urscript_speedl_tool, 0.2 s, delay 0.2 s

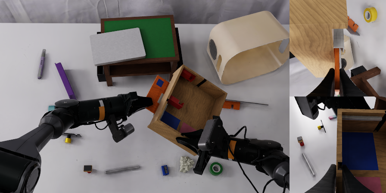R 101 810 282, -85 41 34, 40 8 91, 6. L 6 807 386, 90 33 30, -37 93 9, 5. Camera 972, 0 89 45, 100 0 0

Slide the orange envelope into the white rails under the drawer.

speedl(in_tool([0.002, 0.000, 0.000, 0.00, 0.00, 0.00]), a=5) # right
rq_move(255) # right
speedl(in_tool([0.016, -0.002, 0.019, 0.00, 0.00, 0.00]), a=5) # left
rq_move(255) # left
